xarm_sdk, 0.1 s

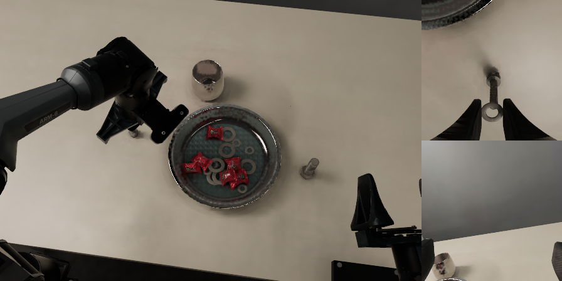R 180 -257 249, 98 20 4, 20 -93 -31, 100. L 309 173 97, 12 17 -98, -86 51 -2, 18. Camera -13 -19 741, 42 6 -91, 13 -99 0
right.set_servo_cartesian([180.3, -257.1, 248.6, -82.3, -71.9, -85.7])
right.set_gripper_position(850)
left.set_servo_cartesian([308.7, 172.6, 96.6, -179.0, 12.1, -120.4])
left.set_gripper_position(154)

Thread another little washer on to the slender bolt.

right.set_servo_cartesian([180.3, -257.2, 248.7, -82.1, -72.0, -85.9])
left.set_servo_cartesian([310.5, 176.7, 85.8, -179.9, 12.2, -121.3])
left.set_gripper_position(104)
